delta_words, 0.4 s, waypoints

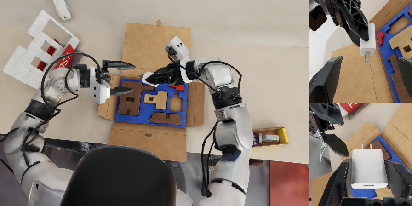R -5 577 254, -87 49 6, 39 61 69, 40. L -66 566 244, 94 30 14, -15 77 -62, 66. Camera 684, 0 96 29, 100 0 0

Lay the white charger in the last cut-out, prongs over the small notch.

R tipaway 0 close 10 L left 33 up 27 away 67 tipnear 8 ccw 25 tipright 7 close 1
